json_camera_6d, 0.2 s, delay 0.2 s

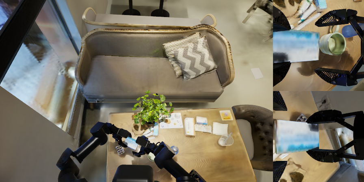R -5 422 1296, -57 15 81, 43 -79 45, 102. L -66 398 1314, 52 60 61, -41 80 -45, 66. Camera 1504, -2 -50 -87
{"right": {"position": [-0.005, 0.422, 1.296], "rotation": [-0.704, -0.599, -0.382, 0.426, -0.786, 0.448], "gripper": 0.102}, "left": {"position": [-0.066, 0.398, 1.314], "rotation": [0.753, 0.015, -0.658, -0.406, 0.798, -0.446], "gripper": 0.066}}

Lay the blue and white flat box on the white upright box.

{"right": {"position": [-0.006, 0.423, 1.296], "rotation": [-0.704, -0.599, -0.381, 0.426, -0.786, 0.449], "gripper": 0.102}, "left": {"position": [-0.063, 0.398, 1.311], "rotation": [0.753, 0.020, -0.657, -0.409, 0.797, -0.445], "gripper": 0.040}}
